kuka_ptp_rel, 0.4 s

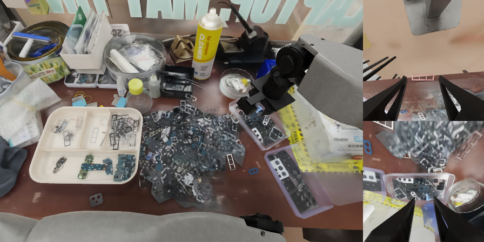R joints -47 -45 64 79 27 -2 78, 619 -282 75, -1 -1 -100, 88 47 -1, 41. L joints 45 15 -95 -100 -48 -11 83, 290 -149 20, 0 0 -100, 19 98 0, 70. Camera 323 -8 586, 45 -6 -89, -4 -100 5

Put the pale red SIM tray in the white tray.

R: PTP_REL {A1 -0.10, A2 0.07, A3 0.17, A4 -0.09, A5 0.07, A6 0.07, A7 0.07}
R: GRIP(41.8)
L: PTP_REL {A1 -0.04, A2 -0.14, A3 -0.27, A4 0.72, A5 -0.03, A6 -1.21, A7 -0.57}
L: GRIP(71.8)
